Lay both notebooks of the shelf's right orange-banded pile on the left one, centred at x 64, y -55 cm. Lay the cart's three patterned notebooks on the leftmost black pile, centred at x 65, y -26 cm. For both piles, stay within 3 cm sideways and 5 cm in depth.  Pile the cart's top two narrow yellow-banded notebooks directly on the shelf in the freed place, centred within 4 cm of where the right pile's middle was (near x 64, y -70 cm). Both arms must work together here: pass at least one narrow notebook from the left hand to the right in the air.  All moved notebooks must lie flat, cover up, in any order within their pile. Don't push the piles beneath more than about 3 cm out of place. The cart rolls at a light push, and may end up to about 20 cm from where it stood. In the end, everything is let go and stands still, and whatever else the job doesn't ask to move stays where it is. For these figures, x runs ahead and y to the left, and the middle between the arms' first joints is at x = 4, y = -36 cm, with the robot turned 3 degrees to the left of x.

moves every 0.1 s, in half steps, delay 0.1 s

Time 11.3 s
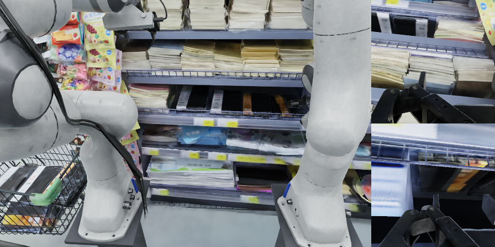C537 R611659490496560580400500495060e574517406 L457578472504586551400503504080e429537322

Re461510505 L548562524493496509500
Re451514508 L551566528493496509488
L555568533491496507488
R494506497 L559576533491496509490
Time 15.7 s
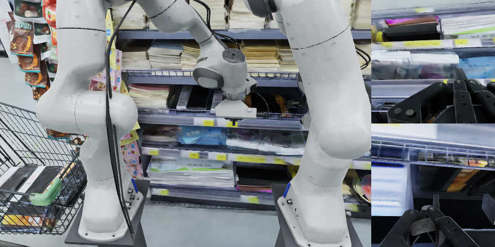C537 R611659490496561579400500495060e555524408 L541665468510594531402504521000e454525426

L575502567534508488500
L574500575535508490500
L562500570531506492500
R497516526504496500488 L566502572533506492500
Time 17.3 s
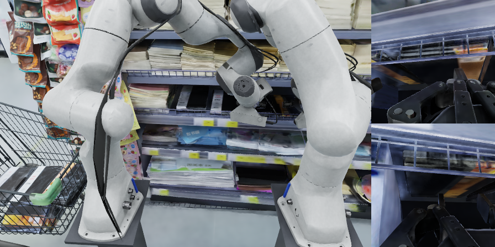C537 R608667504491558581401499489047e550535421 L566666501527567569407499537000e470542437

R506516517 L525508527506500497500
R506516517e518506518 L525508527506500497500
R508516517e520504518 L523506525506500497500
R508514515 L520506520
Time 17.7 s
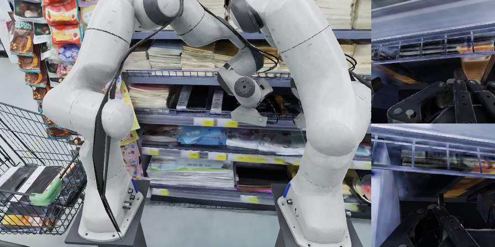C537 R608668505490558581401499489047e550536422 L567667503528566570407499537000e471544438

R509512513 L518504516
R509510511 L515502512
R507510509 L515502510
R507510509 L513500510
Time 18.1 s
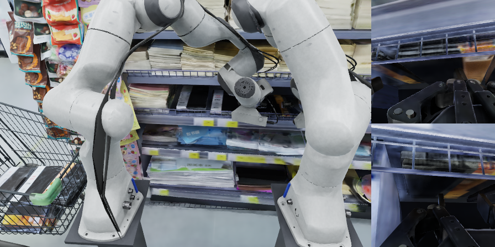C537 R608669505490557581401498490047e551536423 L568668505528566570407499538000e471545439

R507508507 L513500510
R505506505 L513502508
R504502502 L509502505
L506502503
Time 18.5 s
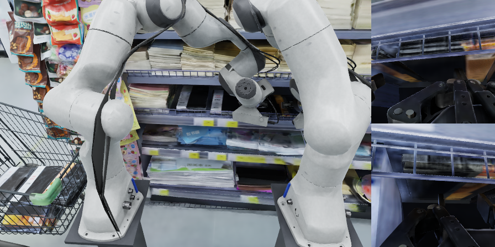C537 R609670506492557582400499491047e552536424 L569668506528564571407499538000e472546439

hold
hold
hold
hold
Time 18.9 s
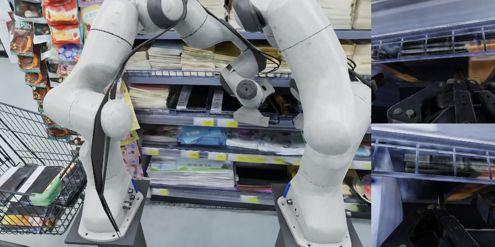C537 R609670507493557582400500491047e553536424 L570668506528564571407500537000e473547439

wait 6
R498506498 L498508498
R498514498 L498516498
R498520498 L498522498
R500524498 L496528498
R506524499 L498528500
R508526501 L498528502
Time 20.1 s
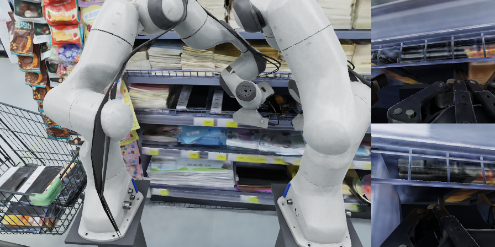C537 R608671506493558581400499492047e553537425 L570670506529564571407500538000e473547439

R510526503 L498534500
R507526505e503524525 L498538500
R508526503e501522524 L498538500
R508526503 L498538500
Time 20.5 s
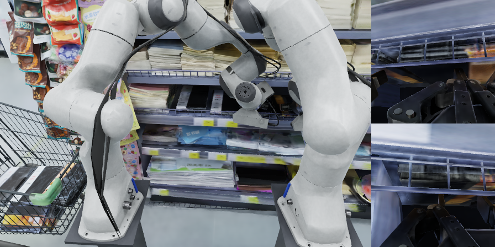C537 R608672506493557582400499492047e553537425 L570670506529563572408500538000e473547439

R506526501 L496538498
R506526501 L496538498
R506526501 L496538498
R506526501 L496538498
R506526501 L496538498
R506526501 L496538498
R506526501 L496538498
R506526501 L496538498
R506526501 L496538498
R506526501 L496538498
R506526501 L496538498
R502522500 L496532498
R498518498 L496526498
R493518495 L496526498
R487516492 L496526498
R479516489 L496526498
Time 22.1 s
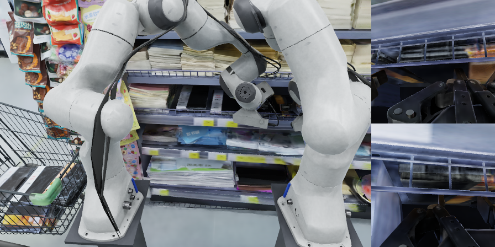C537 R608672506493556582400500492047e553537426 L570670506530563572407500538000e473547439

R473516487 L496526498
R468516484 L496526498
R462516479 L496526498
R462516479496496500500 L496526498
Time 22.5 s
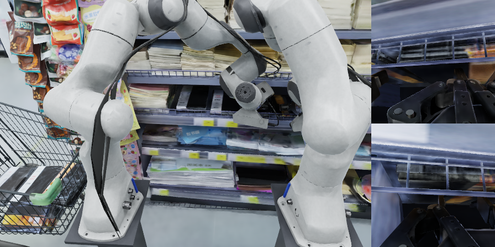C537 R607672507494556583400500493047e553537425 L570670506530563572407500538000e473547439

R460516477496496500500 L496526498
R461516475494496499500 L496526498
R463516473494496499500 L496526498
R469516476494496499500 L496526498
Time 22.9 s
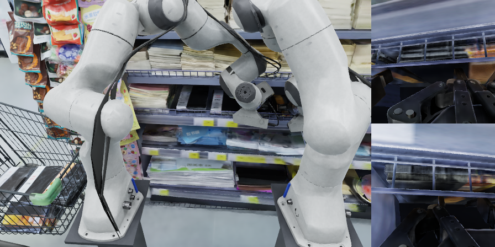C537 R605672506495555583400500493047e552537424 L570670506530563572407500538000e473547439

R475516477496494500500 L496526498
R479516477496496500500 L496526498
R482516480496496500500 L496526498
R482516480496496502500 L496526498
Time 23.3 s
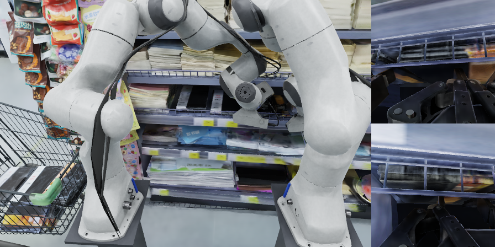C537 R603672506494556583400500493047e552536424 L570670506530563572407500538000e473547439

R482516480496496502500 L496526498
R484516480496496502500 L496526498
R486516482496496500500 L496526498
R486516482496496500500 L496526498
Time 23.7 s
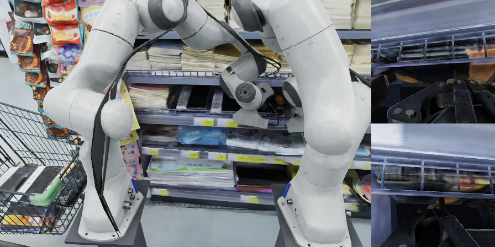C537 R603672505494556583400500493047e552536423 L570670506530563572407500538000e473547439

R488516482496496500500 L496526498
R488516482496496500500 L496526498
R488516482496496500500 L496526498
R488516482496496500500 L496526498
R488516482496496500500 L496526498
R488516482496496500500 L496526498
R488516482496496500500 L496526498
R488516482496496500500 L496526498
R488516482496496500500 L496526498
R491502487496496502500 L496506498
R495488491494496501500 L496484498
R496466469493496509512 L496474496
R498444451492496517512 L497464492
R503444456494498519509 L497464492
R506440452495506526513 L475458475
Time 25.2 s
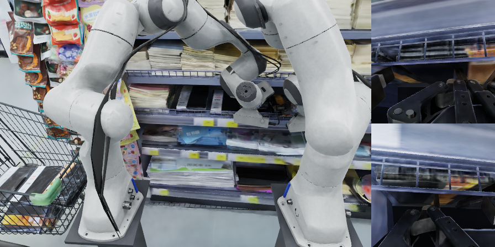C537 R601671501491559580400499490059e554532420 L570669506528563572407501536000e473547439

R502442448494512532512 L451456456
R500448452494514532512 L440456449
R497458459494520534510 L422452440
R498466468492526535500 L413448437
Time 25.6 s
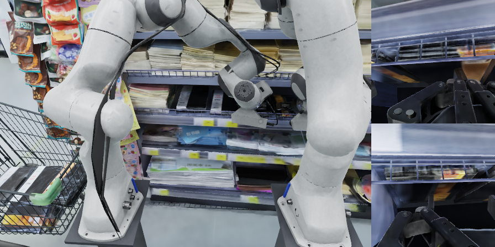C537 R601665494489561578401488495072e563523412 L566668503528564572407500536000e471543437

R499474478492524533500 L418450442
R502478482492528533500 L413450437
R506480485490530533500 L409450435
R510482487492528529500 L417452440
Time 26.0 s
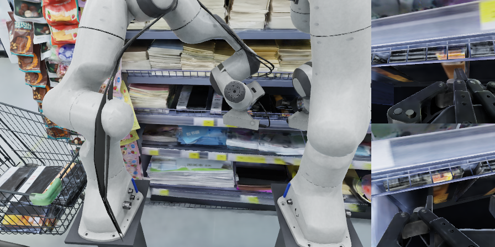C537 R600663489489563577403477505075e570518407 L558666497528565571407500536000e468537433

R510482485490532531506 L437458454
R510482483490538535506 L457462469
R511482479487544539507 L474468479
R511482479487546541500 L482474484
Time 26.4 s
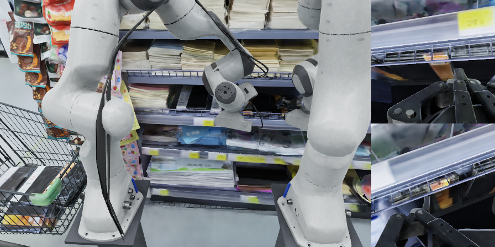C537 R599663485490568573409464522081e576515402 L550663491527564571407500536000e464530428

R511484479487548541506 L486478486
R512486481489548541500 L487480488
R513494491491550541500 L489480491
R516504500491550541500 L491484493
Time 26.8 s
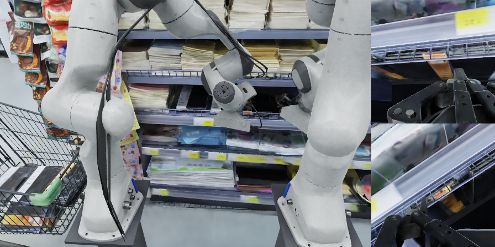C537 R598663481492571570421453539087e582513398 L549662490528564571407500537000e463529427

R519514510493550541500 L495490495
R520524516491550539500 L498496498
R526532519491550539500
R529536526492550537500 L504504500
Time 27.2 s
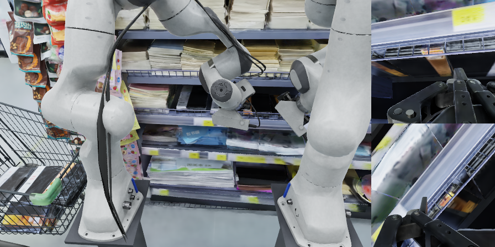C537 R596664479492573567446440559087e581514399 L547659489528564571407500537000e462527425

R533538530494548537500e424536567 L504506502
R532538532494548536500e430540566 L504506502
R532542536494544534500 L504506502
R530544538492542533500 L504506502
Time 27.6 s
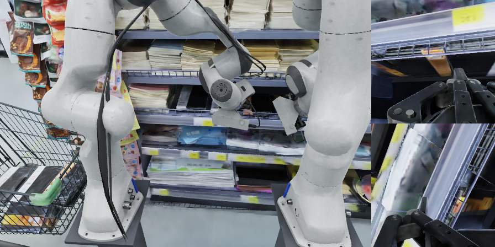C537 R596668480493575566471435570087e574517405 L547659489529564571407500537000e461527425

R529548548495532526500 L504506502
R528550552496524518500 L504506502
R528548550499516510500 L504506502
R527546545497512506500 L504504502
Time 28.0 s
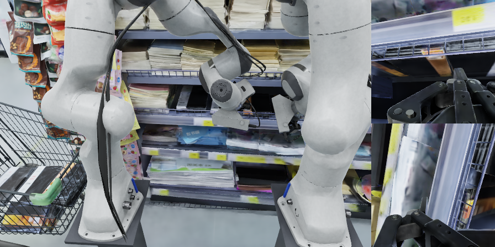C537 R596674484493575565488434575087e568521411 L547659489528564571407500537000e462527425

R525540541500508504500 L504502502
R524534539500508504500 L504500504
R524530537502508504500e461544544 L504500504
R524526535502508504500e463542540 L504500502
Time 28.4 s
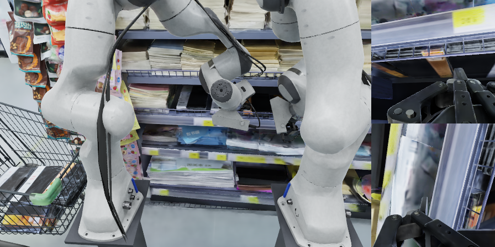C537 R596678487493576565489435575087e564525417 L547660489528564571407500537000e462527425

R524526535502508504500
R520524535500506504500
R519522530500506504500
R517516526500506504500
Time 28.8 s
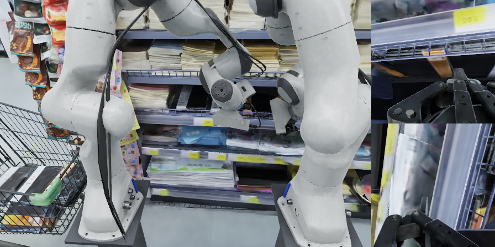C537 R597680489494576565490435575087e560529420 L548660490529564571407500537000e462528426

R518512522502506504500
R518508520502506504500
R518506520502506504500
R518506520502506504500
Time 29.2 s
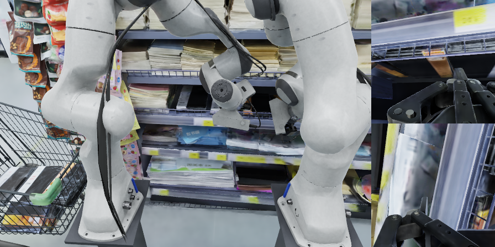C537 R597682490494576564490435576087e559530421 L548660490529564571407500537000e462528426

R518506516502506504500
R517506512
R513504506
R508500503
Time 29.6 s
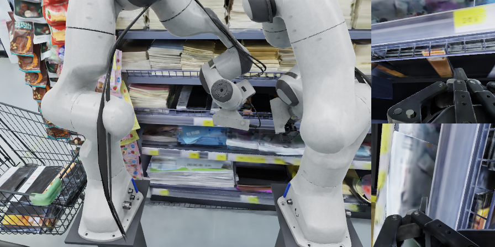C537 R598682492494576565493435575087e558532422 L548660490529564571407500537000e462528426

R502496500
R498494500
R498494498
R496494498
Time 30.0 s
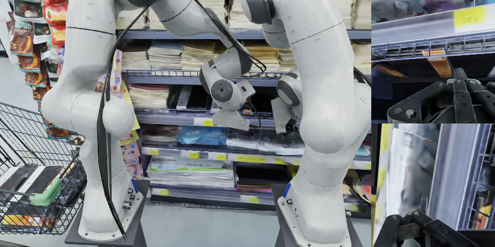C537 R599683492494576565494435576087e558533423 L548660490529564571407500537000e462528426

R496494498
R496494498
R496494498
R496494498
R496496498
R496496498
R496498496
R499498494
